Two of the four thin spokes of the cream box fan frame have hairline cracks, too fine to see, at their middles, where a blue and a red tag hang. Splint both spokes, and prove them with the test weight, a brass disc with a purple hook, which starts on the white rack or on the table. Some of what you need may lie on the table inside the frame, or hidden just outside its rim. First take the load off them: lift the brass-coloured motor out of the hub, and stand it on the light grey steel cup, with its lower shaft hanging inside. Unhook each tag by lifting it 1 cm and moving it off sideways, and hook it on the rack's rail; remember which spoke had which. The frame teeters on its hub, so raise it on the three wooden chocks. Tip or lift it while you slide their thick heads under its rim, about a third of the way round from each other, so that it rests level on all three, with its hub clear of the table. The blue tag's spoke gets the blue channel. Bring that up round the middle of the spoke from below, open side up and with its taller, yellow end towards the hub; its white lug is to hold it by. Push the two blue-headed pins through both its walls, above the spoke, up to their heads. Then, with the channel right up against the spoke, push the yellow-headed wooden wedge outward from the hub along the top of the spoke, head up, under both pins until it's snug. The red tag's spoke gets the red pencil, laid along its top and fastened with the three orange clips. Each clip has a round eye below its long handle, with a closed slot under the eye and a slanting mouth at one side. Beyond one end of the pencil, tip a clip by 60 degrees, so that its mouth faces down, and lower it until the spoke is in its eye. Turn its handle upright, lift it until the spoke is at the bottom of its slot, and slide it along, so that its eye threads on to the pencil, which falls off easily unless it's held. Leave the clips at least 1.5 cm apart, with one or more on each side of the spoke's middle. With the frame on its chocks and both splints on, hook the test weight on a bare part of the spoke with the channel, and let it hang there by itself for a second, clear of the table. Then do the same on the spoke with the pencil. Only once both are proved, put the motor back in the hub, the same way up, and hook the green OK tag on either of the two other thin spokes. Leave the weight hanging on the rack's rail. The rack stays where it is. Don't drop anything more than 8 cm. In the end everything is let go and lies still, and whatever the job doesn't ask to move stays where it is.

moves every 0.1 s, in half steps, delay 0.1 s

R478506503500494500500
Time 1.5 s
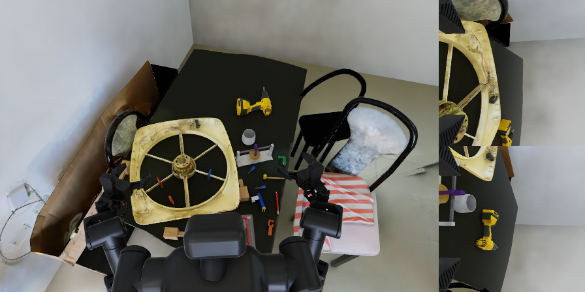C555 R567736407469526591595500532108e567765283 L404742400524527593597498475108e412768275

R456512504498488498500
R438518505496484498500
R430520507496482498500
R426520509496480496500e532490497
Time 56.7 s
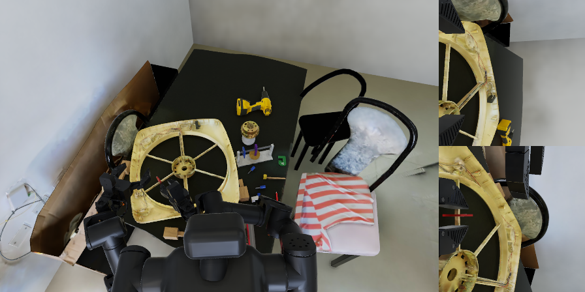C555 R430759381443544569578503563025e549747333 L404742400524527593597498475108e412768275

hold
hold
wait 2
R489510512498500498500
R479524523496500498500
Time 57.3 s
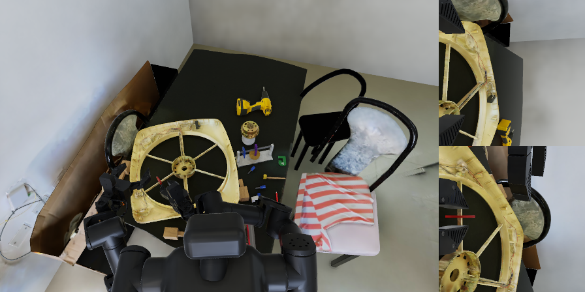C555 R430760381443545569578503563025e548747333 L404742400524527593597498475108e412768275

R477528531494500496500
R481524529494502496500
R485516523e485478521
R487516517498500498500e491478522
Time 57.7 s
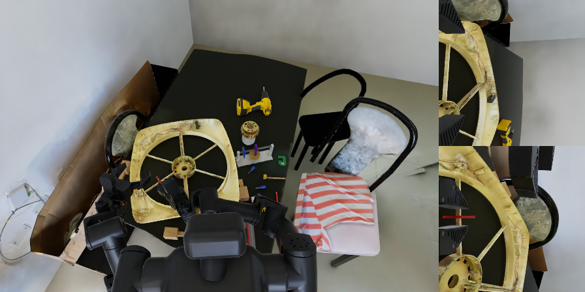C555 R425764386444548567578504562025e544746335 L404742400524527593597498475108e412768275

R491514518498500496500
R491512514
R492508510
R494508510498500498500e495484514
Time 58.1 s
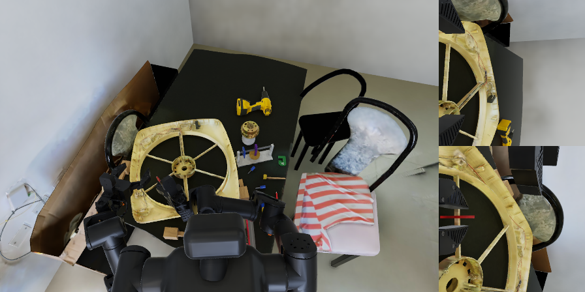C555 R424767388444550566578504562025e542743337 L404742400524527593597498475108e412768275

R493508512e493480518
R493506514
R496506506
hold
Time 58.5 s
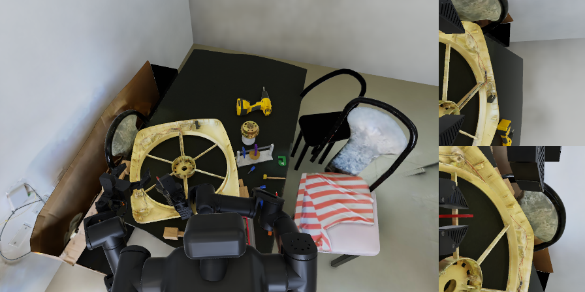C555 R422768390445551566578504562025e541741339 L404742400524527593597498475108e412768275

hold
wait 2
R494506506498498498500
R490514510
R487516515498498498500
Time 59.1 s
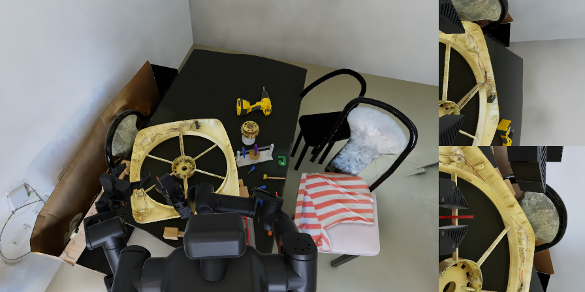C555 R421770391445552565577504563025e540740339 L404742400524527593597498475108e412768275

R487516515e487484511
R487512515498500498500e489482514
R492510510
R492506508
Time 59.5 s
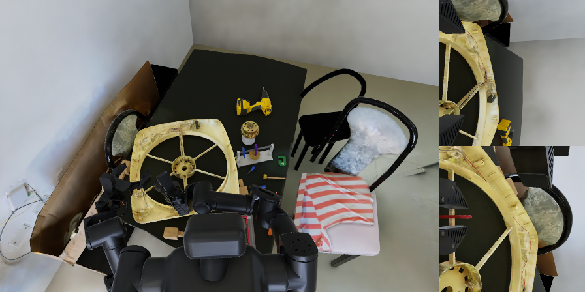C555 R419772394445553564577504563025e538738341 L404742400524527593597498475108e412768275

R492508508
R492508510
R494508510e496486510
R496506508e497484512
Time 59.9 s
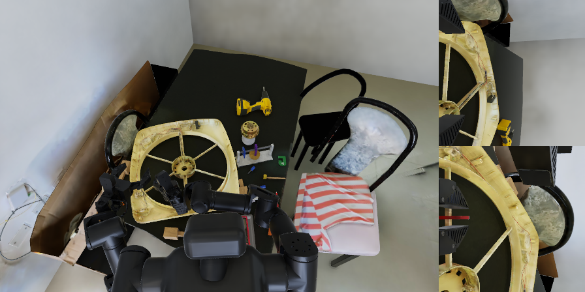C555 R417774395445554564577504563025e536737341 L404742400524527593597498475108e412768275

R498502504
hold
hold
hold
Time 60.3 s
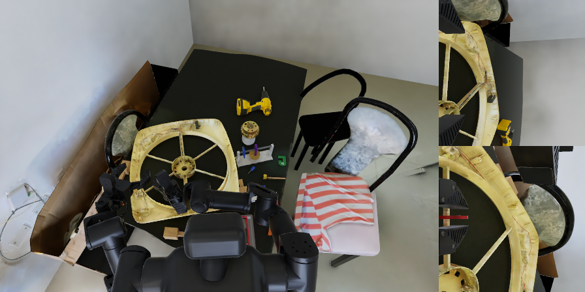C555 R417774396445553564577503563025e536736342 L404742400524527593597498475108e412768275

hold
R500500500500500500474
R500500500500500500474
R500500500500500500482
hold
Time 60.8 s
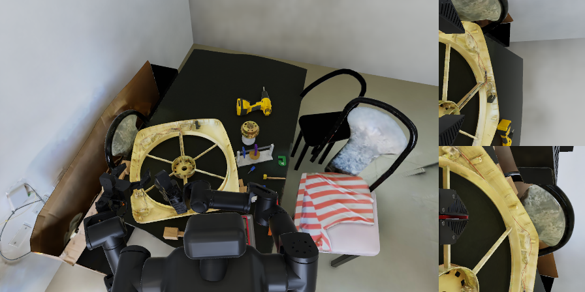C555 R417774396445553564577503563005e536736342 L404742400524527593597498475108e412768275

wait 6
R500498502
R500494502
R500486502
R500480500
R500484500
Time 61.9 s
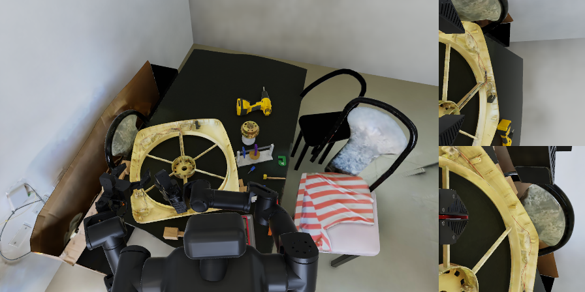C555 R417772396445554564577504563005e536735343 L404742400524527593597498475108e412768275

R500492500e504490508
Re504492506
hold
hold
